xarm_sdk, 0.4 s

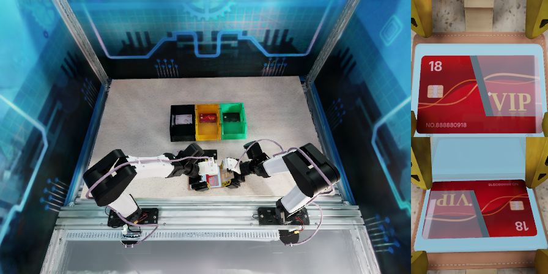R 175 -69 15, -6 85 -53, 100 7 0, 71. L 169 4 20, 4 -57 -82, -100 -7 0, 84. Camera -166 0 942, 50 1 -86, 0 -100 -1
right.set_servo_cartesian([174.7, -68.9, 14.5, -179.6, -57.9, 93.5])
right.set_gripper_position(652)
left.set_servo_cartesian([168.8, 3.6, 20.2, 180.0, -35.1, -86.2])
left.set_gripper_position(769)

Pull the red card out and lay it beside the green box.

right.set_servo_cartesian([172.9, -70.9, 10.6, -179.1, -57.5, 92.8])
right.set_gripper_position(651)
left.set_servo_cartesian([168.0, 4.9, 21.2, 178.8, -31.0, -86.1])
left.set_gripper_position(723)
